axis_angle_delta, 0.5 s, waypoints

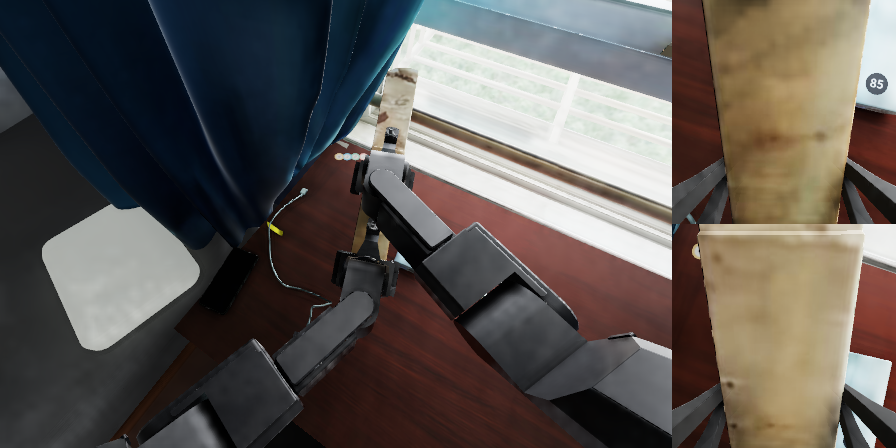R 631 -60 131, 44 -8 -90, -20 -98 -1, 78. L 454 -24 73, 44 -9 -89, -20 -98 0, 78. Base. Camera 217 24 684, 50 3 -87, 2 -100 -2

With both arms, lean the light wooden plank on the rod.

right position: 0.0 -0.1 0.1; rotation: -0.47 -0.72 0.51 0.5; gripper: 6.0
left position: 0.0 -0.1 0.1; rotation: -0.45 -0.56 0.70 0.4; gripper: 6.0
base: 0.0 -0.1 -0.1
